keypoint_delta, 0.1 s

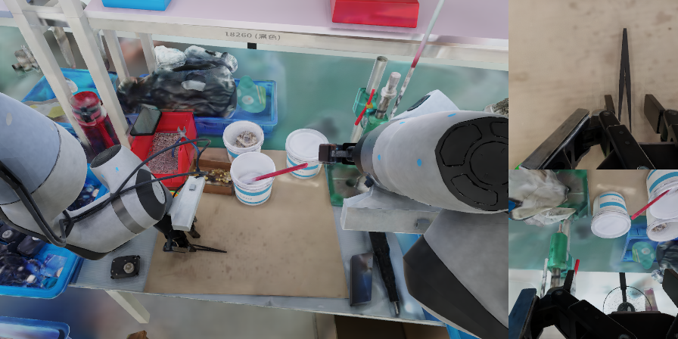R 184 425 384, 3 73 68, -100 0 5, 88. L -161 773 384, 36 93 -6, -14 -1 -99, 37. Camera 811, 0 77 63, 100 0 0

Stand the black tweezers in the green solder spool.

R500500500 L503510499500499496504498504
